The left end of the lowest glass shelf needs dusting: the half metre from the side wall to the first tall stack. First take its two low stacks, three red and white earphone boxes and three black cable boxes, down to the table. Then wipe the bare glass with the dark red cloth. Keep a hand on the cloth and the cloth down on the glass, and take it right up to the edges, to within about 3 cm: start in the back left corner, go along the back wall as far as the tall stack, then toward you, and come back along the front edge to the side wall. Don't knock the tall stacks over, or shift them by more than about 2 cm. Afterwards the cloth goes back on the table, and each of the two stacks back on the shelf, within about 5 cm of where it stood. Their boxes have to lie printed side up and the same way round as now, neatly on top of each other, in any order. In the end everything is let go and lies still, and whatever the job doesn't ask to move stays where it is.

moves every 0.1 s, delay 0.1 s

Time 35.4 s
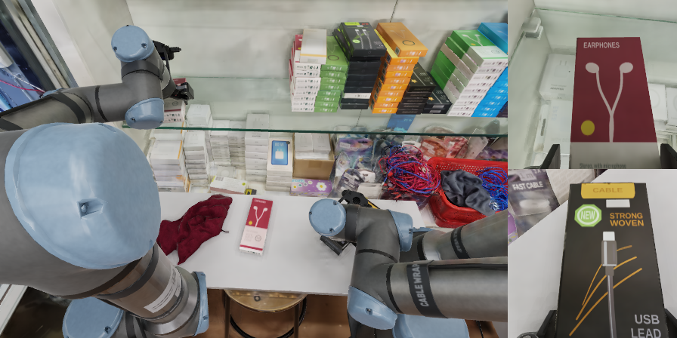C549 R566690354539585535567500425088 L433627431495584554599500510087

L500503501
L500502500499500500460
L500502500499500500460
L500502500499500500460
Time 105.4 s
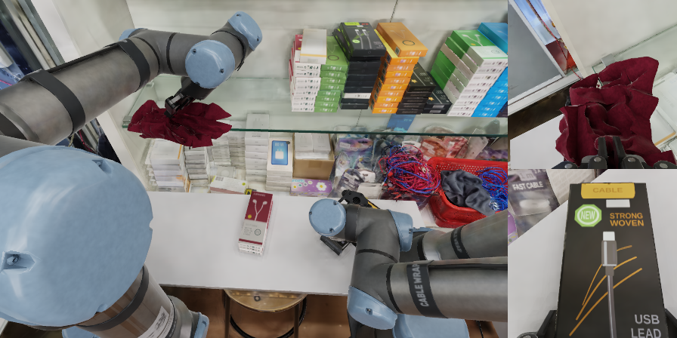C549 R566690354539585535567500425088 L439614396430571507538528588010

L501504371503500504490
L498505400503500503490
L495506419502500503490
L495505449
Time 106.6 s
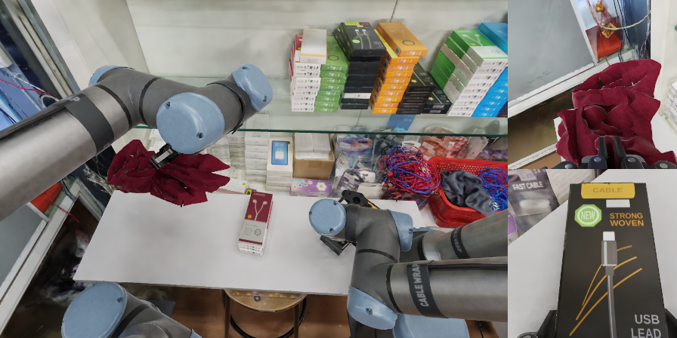C549 R566690354539585535567500425088 L440615356427568509536526589010

L500503502
L499512505501500499490
L499526509502499498490
L497542513503498497490
L495559515503498496490
L493573516504497495490
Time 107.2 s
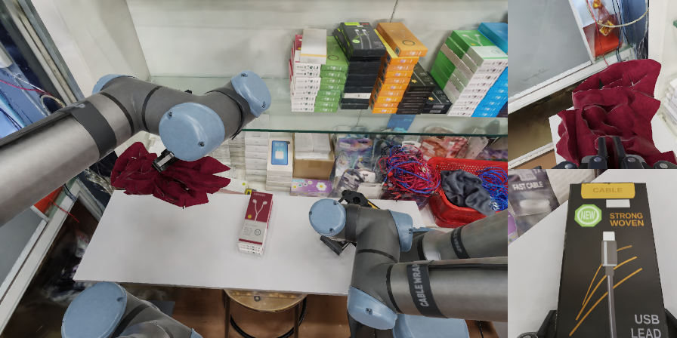C549 R566690354539585535567500425088 L440622358428569510536524590010

L489583514505497495490
L486590510506497494490
L482593504506496494490
L480592497506496494490
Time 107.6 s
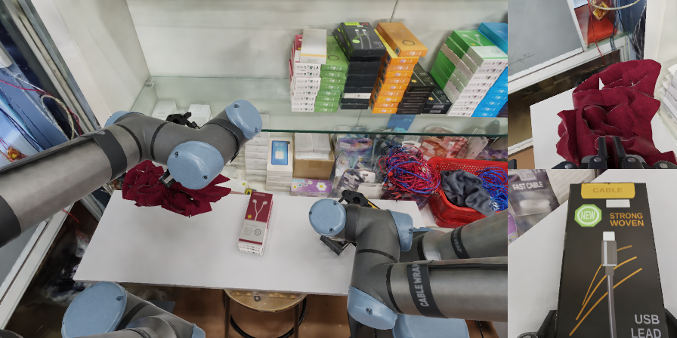C549 R566690354539585535567500425088 L437642362431572512535518592010

L478587491506496494490
L477579486506497495490
L478569482506497495490
L480558480506498496490
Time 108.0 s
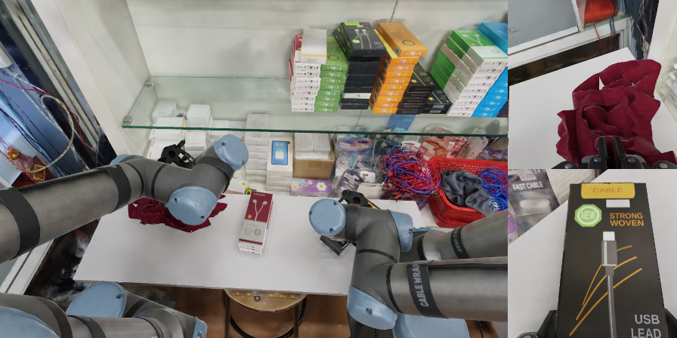C549 R566690354539585535567500425088 L433660360434574513533513594010

L483546481505498497490
L488533485503499498490
L492521490
L495512494
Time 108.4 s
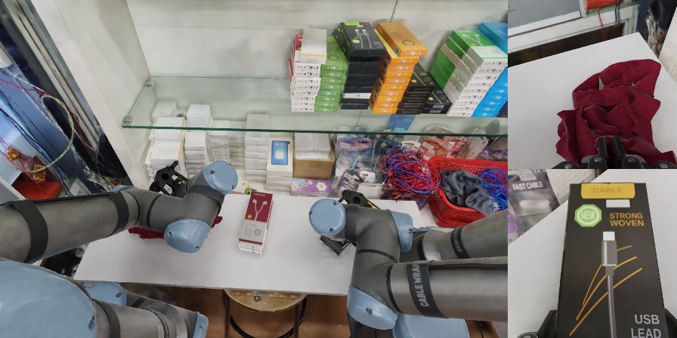C549 R566690354539585535567500425088 L428673355436575515532508595010

L498506497
L499503499
hold
hold
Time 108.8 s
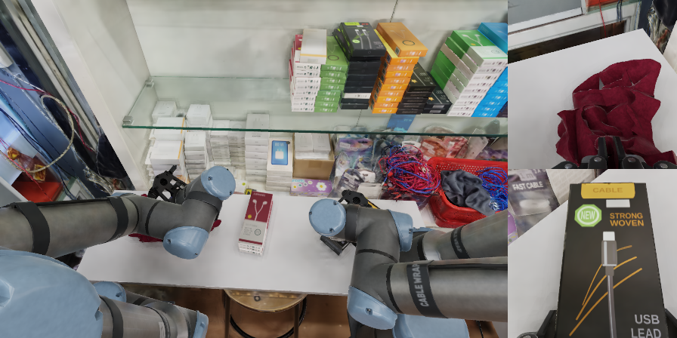C549 R566690354539585535567500425088 L428674354436575516532507595010

hold
L500507500
L500512500
L500518500
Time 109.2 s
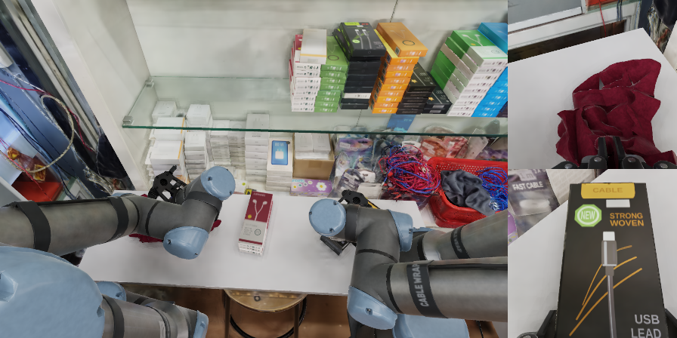C549 R566690354539585535567500425088 L428675354436575516532507595010

L500515500500500500540
L500511500500500500540
L500506500500500500540
L500503500500500500540
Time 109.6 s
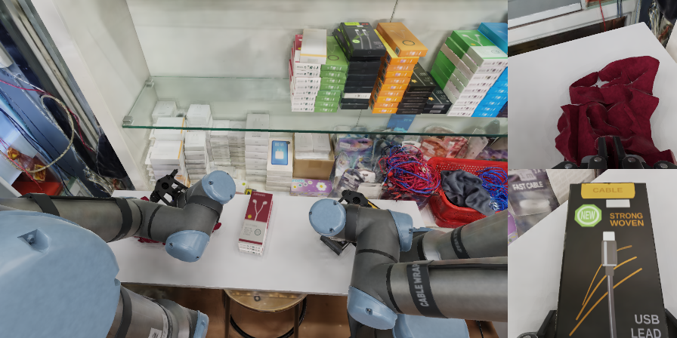C549 R566690354539585535567500425088 L428679354436575515532507595018

L500501500500500500540
L500500500500500500540
L500500500500500500540
L500500500500500500538
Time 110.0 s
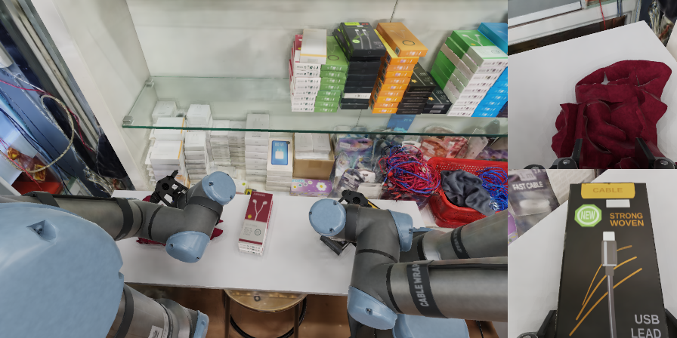C549 R566690354539585535567500425088 L428679354436575515532507595053

L500500500500500500532
L500500500500500500520
L500499500500500500506
hold
